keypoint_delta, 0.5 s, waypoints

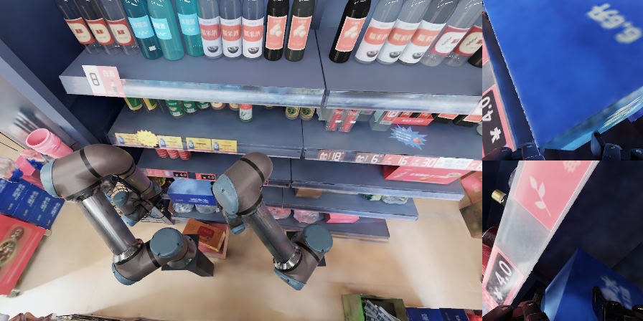R -178 1119 572, -46 6 89, 48 86 19, 55. L -444 1117 592, 54 14 83, -46 88 15, 54. Camera 729, -2 83 55, 100 2 0

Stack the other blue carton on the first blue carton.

R484506521509497504504489503 L493512528509481502502489494
